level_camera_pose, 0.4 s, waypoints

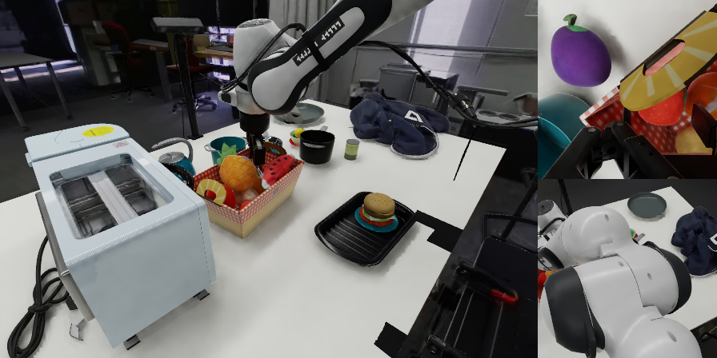R -38 364 664, -2 98 17, 22 17 -96, 60. Camera 444, 0 53 85, 100 0 0
R491591416498598517522517404060

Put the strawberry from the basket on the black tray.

R490597417498598520522520405060
